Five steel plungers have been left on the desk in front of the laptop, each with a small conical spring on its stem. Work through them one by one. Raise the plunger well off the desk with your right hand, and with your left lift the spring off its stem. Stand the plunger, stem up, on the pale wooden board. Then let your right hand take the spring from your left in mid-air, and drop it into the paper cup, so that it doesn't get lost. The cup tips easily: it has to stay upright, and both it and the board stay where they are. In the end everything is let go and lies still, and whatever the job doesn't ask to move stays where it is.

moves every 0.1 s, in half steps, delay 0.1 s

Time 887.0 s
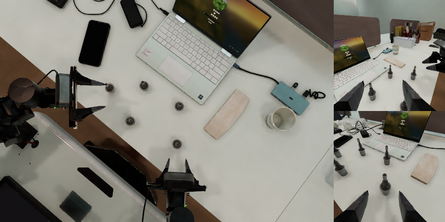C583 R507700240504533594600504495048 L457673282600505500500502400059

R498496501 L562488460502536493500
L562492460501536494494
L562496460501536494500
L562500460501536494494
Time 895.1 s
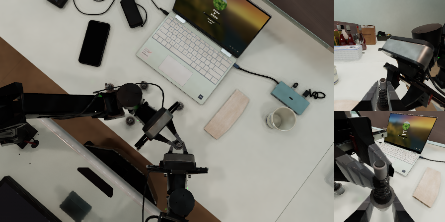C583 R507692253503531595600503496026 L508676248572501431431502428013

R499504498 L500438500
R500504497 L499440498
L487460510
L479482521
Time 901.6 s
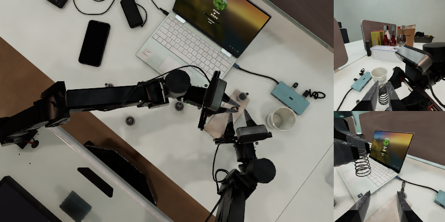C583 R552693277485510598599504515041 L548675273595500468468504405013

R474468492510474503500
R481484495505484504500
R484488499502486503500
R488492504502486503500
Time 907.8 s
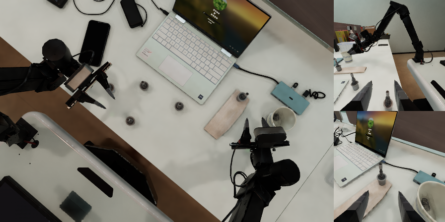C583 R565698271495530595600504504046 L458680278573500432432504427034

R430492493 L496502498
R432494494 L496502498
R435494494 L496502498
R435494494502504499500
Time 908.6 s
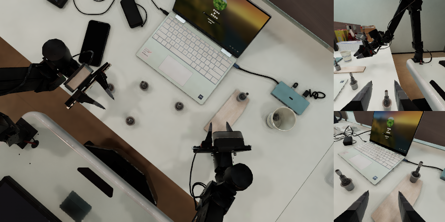C583 R537698267497531595600503502046 L458680278573500431431503427034

R434494493
R434494493
R431494492503506500500
R434496493
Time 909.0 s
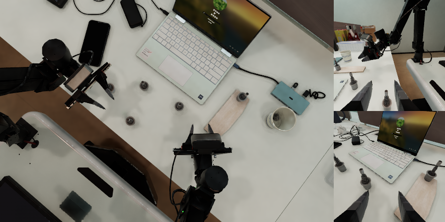C583 R525698266497532595600503502046 L458680278573500431431503427034

R437496493
R437496493
R432496494501506502500
R434496493501506502500
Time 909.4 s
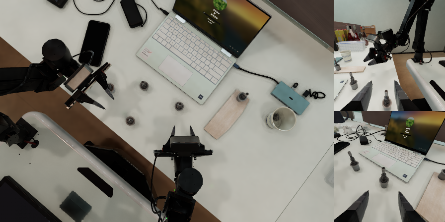C583 R509698264498532595600503501046 L458680278573500431431503427034

R433496491501506502500
R433496491501506502500
R436496491503506500500
R437498490501506502500
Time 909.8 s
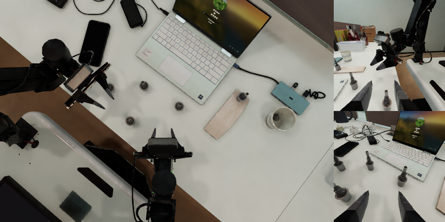C583 R494698263499532595600502500046 L458680278573500431431503427034

R434498490501508502500
R437498490501508502500
R446502491500508500500
R454502492500506500500
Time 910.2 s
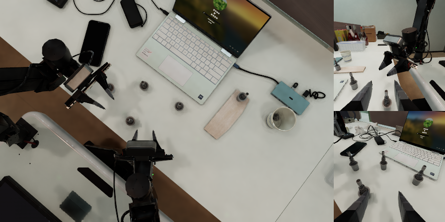C583 R481698261500532595600502499046 L458680278573500431431503427034

R464500495
R480498497
R486500498
R483500498
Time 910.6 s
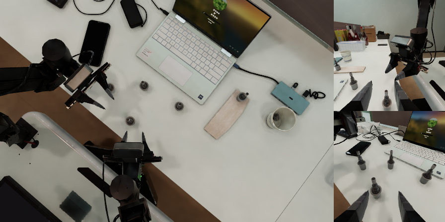C583 R474698260501532595600502499046 L458680278573500431431503427034

R480500497
R486500498500506503500
R489500499
R489500499
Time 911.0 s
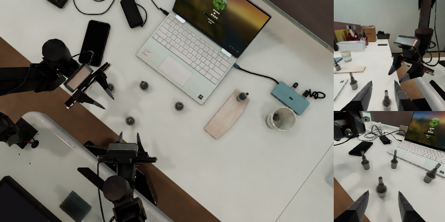C583 R470698260501532595600502498046 L458680278573500431431503427034

R489502499
R489500499
R494500499
hold
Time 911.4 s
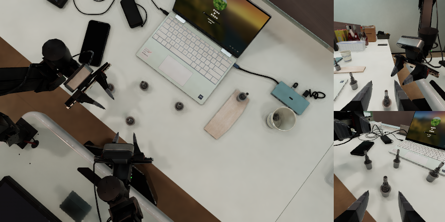C583 R467698259502532595600502497046 L458680278573500431431503427034

R504500499
hold
hold
hold
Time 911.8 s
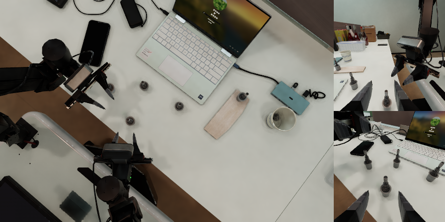C583 R467699259502532595600502497046 L458680278573500431431503427034

hold
hold
R501522514
R502544529
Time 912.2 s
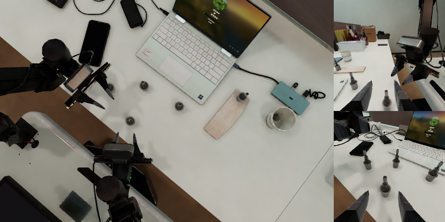C583 R467699260503532595600502496046 L458680278573500431431503427034

R501556537
R498550540
R496546538505498504500
R498544537
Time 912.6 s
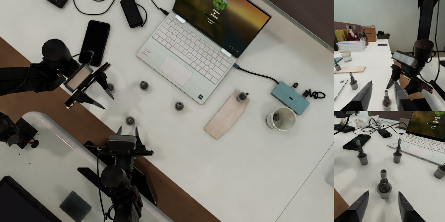C583 R468711265504533594600503495046 L458680278573500431431503427034

R497538532
R498532527
R497522520
R498514514
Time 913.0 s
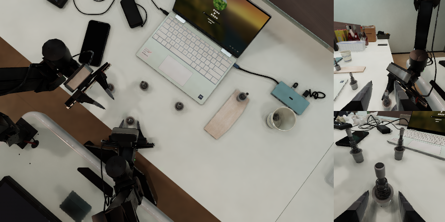C583 R468719271504532595600504494046 L458680278573500431431503427034

R499506508502498499493
R498504504500498497493
R498500501500498497460
R500500500500498497460
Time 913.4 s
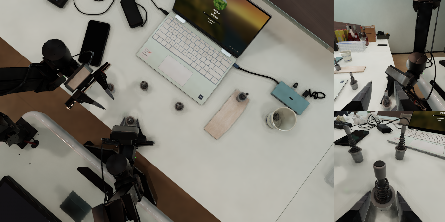C583 R468720272504532595600504495033 L458680278573500431431503427034

R500474500500498500474
R500450500500498500475
R500424503503498500475 L510500490
R500418503503498500475 L520502480
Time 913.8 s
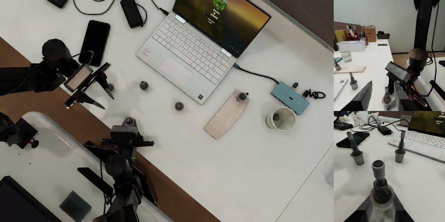C583 R468715272503532595600504495026 L458680277573500431431503427034

R498422501 L527502477
R498428501 L528502481
R498436501 L525500483
R498444501 L522500486
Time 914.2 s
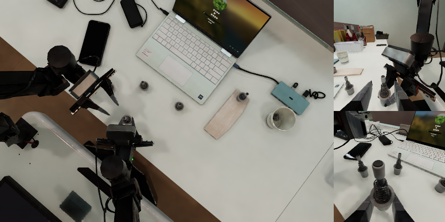C583 R468701272503532595600504496026 L462680273572500430430504428034

R500452503 L520500490
R500458503 L517500492
R500470503 L510500497
R498482504 L514500495
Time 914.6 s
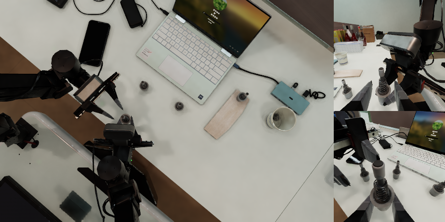C583 R468695272503533594600503496026 L464680270572500430431504428034

R498488504 L517500492
R499486506 L518498491
R499484506 L516498491
R499484506 L515500493
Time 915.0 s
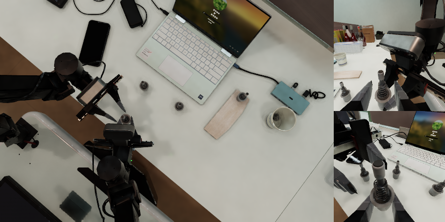C583 R468694272503533594600503496026 L466680268572500430430504428034

R498486504 L517500492
R498490504 L514500495
R500494503 L509500498
R498496501 L506500501
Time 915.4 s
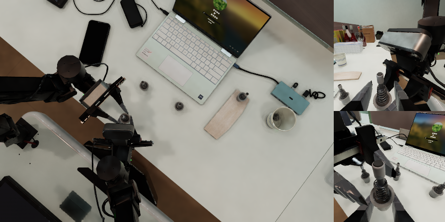C583 R468693272503532595600503496026 L468680267572500431431504428034

L504500502
L504500502
hold
hold
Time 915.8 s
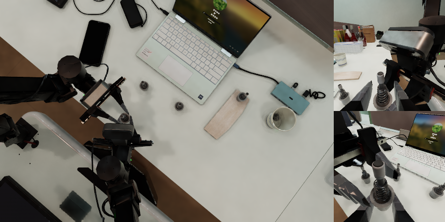C583 R468693272503532595600504496026 L469680267572500431431504428034

hold
hold
L501500502500500500495
L501500502500500500495
hold
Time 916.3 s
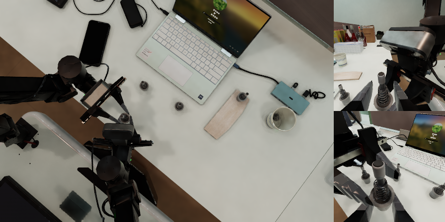C583 R468693272503532595600504496026 L469680267572500431431504428031

hold
hold
hold
L500500500500500500479
L500500500500500500479
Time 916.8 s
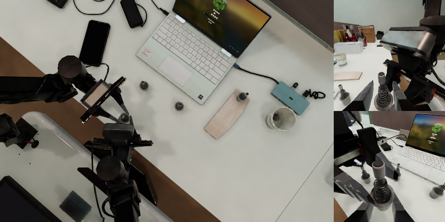C583 R468693272503532595600504496026 L469680267572500431431504428025

L500500500500500500488
L500500500500500500495
L500500500500500500495
L500500500500500500495
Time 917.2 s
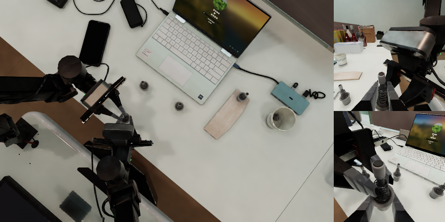C583 R468693272503532595600504496026 L469680267572500431431504428014

L500494500
L500488500
L500482500
L500478500
L500474500
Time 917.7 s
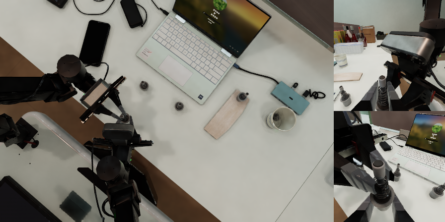C583 R468693272503532595600504496026 L469678267572500431431504428014

L500472500
L500464500
L499458498
L499452498
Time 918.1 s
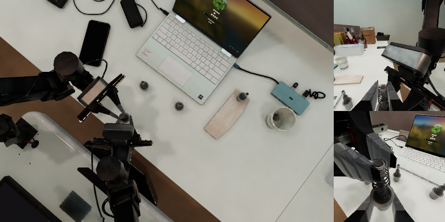C583 R468692272503531595600504496026 L469673267572500431431504428014

L499448498
L487470513
L473490528
R527506502 L482502539
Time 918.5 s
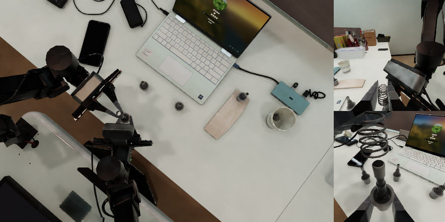C583 R468692272503531595600504496026 L468665269573500432432504427014

R554512504 L497502535
R570514507500502500490 L524504525500498500490
R566508507503500500490 L540504512500494500490
R563506507504500499490 L550502507502490499504
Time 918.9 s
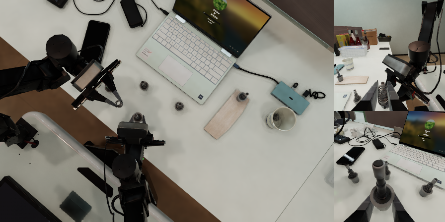C583 R479695273506533594600504493026 L469666275574500432432503426014

R563510507502500499490 L554500504502488499500
R563514507 L555502506502486499490
R563514507502500499490 L555502506502488499490
R560514507 L555500506500488497504
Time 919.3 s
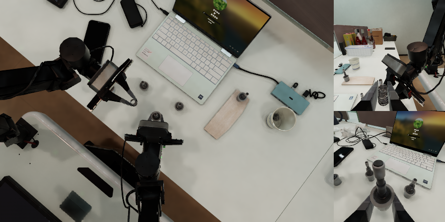C583 R493697274508533594599503490026 L479667276578500437438503422014

R562512508503500500490 L554500504499488498500
R563510507 L554498504499488498490
R564508509502500499490 L554498504502488499490
R564506511 L554500504502488499504
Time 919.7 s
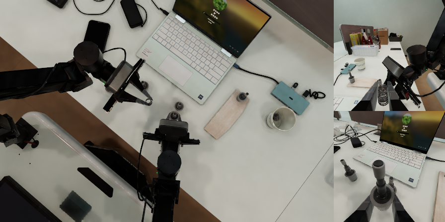C583 R507701274512533594599504487026 L489668277582500443443503418014

R561508511503498498490 L552502505500488500500
R563510510504498499490 L552502505500488500490
R563508510504500499490 L554502504500488500490
R563506510 L555502506500486500504
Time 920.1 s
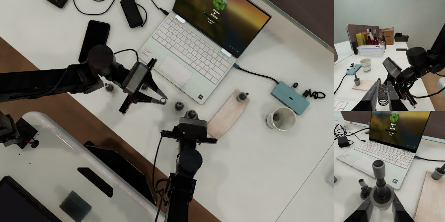C583 R521704276514533593599503484026 L499668278586500449449504414014

R563506510502498499490 L554502504500486500500
R563510510502498499490 L552500505500488500490
R563512510502500499490 L552500505500488500490
R560516509 L552502505500488500504
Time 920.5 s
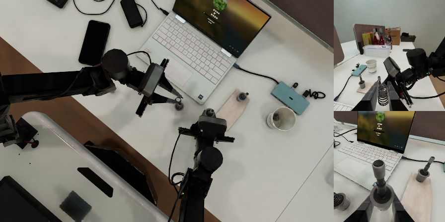C583 R535706277517532593598503481026 L509669278590500456456504410014

R561512511502498499490 L554502504500488500500
R536506508 L532500503500492500490
R527508509500498500490 L528498504500492500490
R528510514 L531496501500494497504
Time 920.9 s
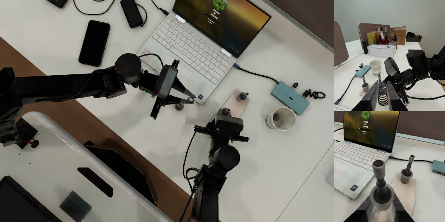C583 R546708278520532593597503478026 L517670279592500461461504408014

R533512513 L534498504500492500500
R522508506 L520500500500496500490
R510508510 L516496501500496500490
R507508512501496502490 L516496501502496499504
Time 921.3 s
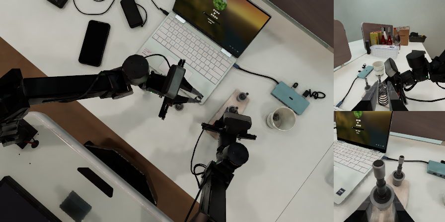C583 R553709280521532592597503477026 L522670279593500464464504407014

R508508514 L517496502
R507506512 L516498501500496500490
R507504510 L513498497
R506506508 L512496499499498498504
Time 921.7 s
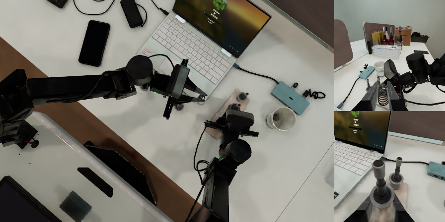C583 R555710282521532593597503477026 L525671280594500466466504406014

R506506508 L511496501500498497500
R504506509 L511496501500496497490
R500504507 L507492500
R495502504 L503490498502498499504
